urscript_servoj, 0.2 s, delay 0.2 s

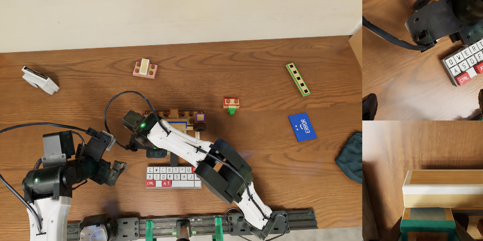R joints 51 126 98 -61 1 -36, 270 78 45, 1 -1 -100, 100 -6 1, 31. L joints 6 55 56 -69 24 31, 202 207 200, 37 -35 -86, -50 -86 14, 92. Camera 48 -5 911, 35 0 -94, -4 -100 -1
servoj([0.8975, 2.2023, 1.7120, -1.0647, 0.0141, -0.6212]) # right
rq_move(169) # right
servoj([0.1008, 0.9591, 0.9707, -1.2095, 0.4160, 0.5432]) # left
rq_move(2) # left

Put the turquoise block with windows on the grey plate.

servoj([0.8973, 2.2801, 1.7116, -1.0599, 0.0140, -0.6300]) # right
rq_move(255) # right
